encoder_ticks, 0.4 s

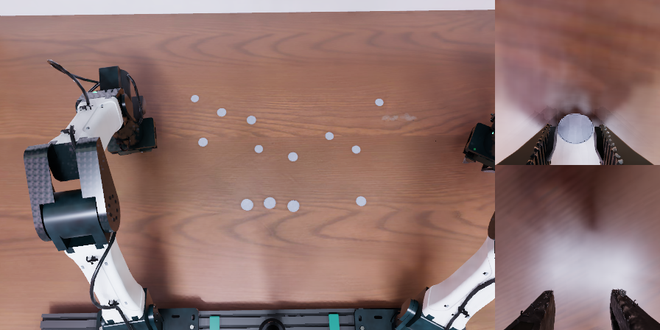R joints -28 117 86 -60 0 0, 332 -430 56, -2 1 -100, -47 -88 0, 37. L joints 7 121 78 -42 1 1, 393 307 15, 9 1 -100, 13 -99 0, 21. Camera 30 25 906, 33 4 -94, 0 -100 -4
1734,3383,3029,1364,2051,2046,37,2129,3420,2937,1564,2063,2055,21

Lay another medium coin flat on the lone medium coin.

1734,3383,3029,1364,2051,2046,38,2024,3313,2957,1497,2061,2052,10
